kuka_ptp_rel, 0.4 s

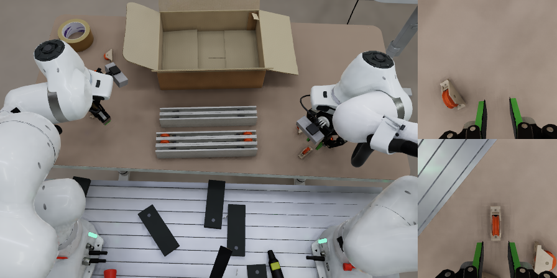R joints 47 -42 -38 -166 -17 126 -102, 278 -312 49, -13 15 -98, 76 65 0, 33. L joints 17 -39 -32 -165 -32 133 59, 331 332 59, 6 -7 -100, -71 -70 0, 31. Camera -196 -9 1026, 43 1 -90, 4 -100 0

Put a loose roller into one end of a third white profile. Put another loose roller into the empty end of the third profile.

R: PTP_REL {A1 0.06, A2 0.06, A3 0.07, A4 0.13, A5 0.15, A6 0.00, A7 0.35}
R: GRIP(31.7)
L: PTP_REL {A1 6.24, A2 3.17, A3 -0.57, A4 2.56, A5 2.49, A6 0.35, A7 -6.30}
L: GRIP(31.6)
